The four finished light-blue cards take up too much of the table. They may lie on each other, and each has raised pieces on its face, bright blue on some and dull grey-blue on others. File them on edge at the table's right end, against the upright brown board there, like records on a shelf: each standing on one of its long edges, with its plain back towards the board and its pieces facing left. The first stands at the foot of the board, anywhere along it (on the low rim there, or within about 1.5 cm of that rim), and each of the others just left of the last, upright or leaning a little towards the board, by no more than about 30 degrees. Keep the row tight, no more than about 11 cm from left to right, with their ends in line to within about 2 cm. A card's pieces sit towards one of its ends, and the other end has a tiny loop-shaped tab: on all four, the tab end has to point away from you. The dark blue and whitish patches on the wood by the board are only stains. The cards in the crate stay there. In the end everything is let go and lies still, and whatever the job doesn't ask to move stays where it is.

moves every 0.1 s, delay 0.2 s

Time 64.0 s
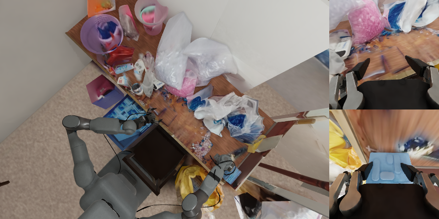C582 R624846181537587466567500574080e540745147 L492831291565564540553500415093e352769264

R494492506500500500506
R488486512
R484482515
R483479518
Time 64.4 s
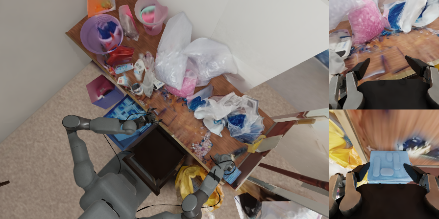C582 R623844182537587466568500573094e539743147 L492831291565564540553500415093e352769264

R482479518
R482480518
R482480518
R489488512e493490508
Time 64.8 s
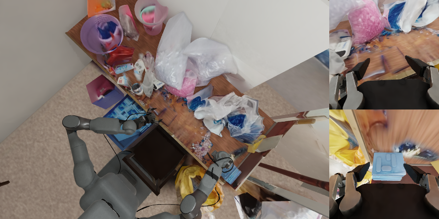C582 R617836188537586466568500573094e537738149 L492831291565564540553500415093e352769264

R495496506e495495506
hold
hold
hold
